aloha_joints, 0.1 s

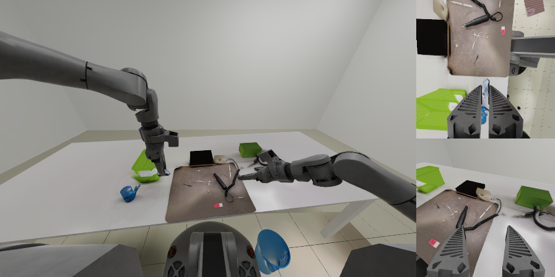R joints -87 -63 12 -136 75 -59 -11, 344 -200 114, 61 36 -71, 51 -86 0, 118. L joints -64 53 136 -123 -54 59 -49, 281 237 191, 1 0 -100, -99 -15 0, 19. Base. Camera -122 25 609, 87 0 -50, 0 -100 0
[-1.120, 0.933, 2.376, -2.153, -0.938, 1.024, -0.850, 0.16, -1.510, -1.096, 0.206, -2.374, 1.311, -1.025, -0.197, 0.99, 0.000, 0.000, 0.000]

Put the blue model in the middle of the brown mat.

[-1.064, 0.893, 2.318, -2.159, -0.999, 1.055, -0.788, 0.12, -1.510, -1.096, 0.206, -2.374, 1.311, -1.025, -0.197, 0.99, 0.000, 0.000, 0.000]
